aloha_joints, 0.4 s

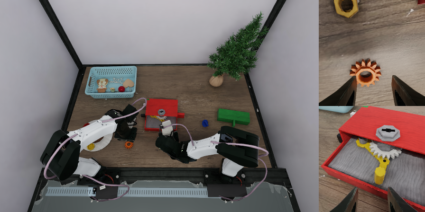R joints 71 93 32 19 44 32, 223 -10 69, 82 29 -49, 32 -95 -1, 33. L joints -35 80 46 -51 3 -25, 183 167 54, 4 -9 -100, -17 -98 8, 39. Camera -168 -8 952, 52 2 -85, 0 -100 -2
[-0.619, 1.399, 0.804, -0.882, 0.055, -0.441, 0.41, 1.246, 1.629, 0.565, 0.334, 0.764, 0.565, 0.35]

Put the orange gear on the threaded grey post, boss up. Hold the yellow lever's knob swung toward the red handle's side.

[-0.645, 1.434, 0.763, -0.893, 0.014, -0.522, 0.43, 1.245, 1.631, 0.561, 0.341, 0.784, 0.553, 0.36]
